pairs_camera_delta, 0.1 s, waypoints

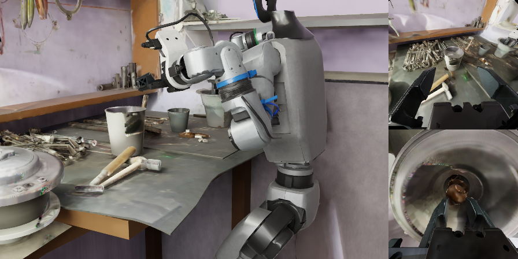R 89 -92 1357, -3 99 10, -92 -6 38, 31. L -76 -97 860, -52 11 85, 82 -19 53, 82. Camera 272, -1 -98 -21

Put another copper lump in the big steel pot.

R: position x=+0 y=+8 z=+0 rotation rx=-0.6 ry=+0.3 rz=+0.0 grip=+11 | L: position x=+0 y=+0 z=+0 rotation rx=+0.0 ry=+0.0 rz=+0.0 grip=+1
